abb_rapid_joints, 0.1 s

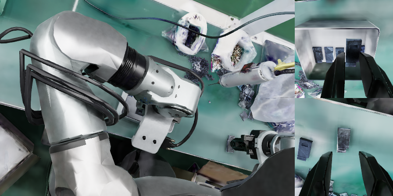R joints -77 -87 94 -22 -57 -43 32, 164 -216 47, -1 0 -100, -21 98 1, 32. L joints -93 49 -95 -33 14 3 -74, 171 47 79, -1 1 -100, 6 100 1, 18. Camera 72 229 689, 18 -28 -94, 28 -90 32
T_ROB_R: MoveAbsJ [-77.1,-86.6,93.7,-22.0,-56.8,-42.6,32.4], vmax, fine, tool0;
T_ROB_R: g_MoveTo 32.2;
T_ROB_L: MoveAbsJ [-93.5,48.9,-95.0,-33.0,14.0,2.8,-73.6], vmax, fine, tool0;
T_ROB_L: g_MoveTo 17.8;

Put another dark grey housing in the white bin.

T_ROB_R: MoveAbsJ [-76.4,-86.0,93.9,-21.5,-57.5,-42.0,32.2], vmax, fine, tool0;
T_ROB_R: g_MoveTo 32.4;
T_ROB_L: MoveAbsJ [-93.2,48.0,-95.7,-32.5,14.5,3.5,-74.0], vmax, fine, tool0;
T_ROB_L: g_MoveTo 11.8;
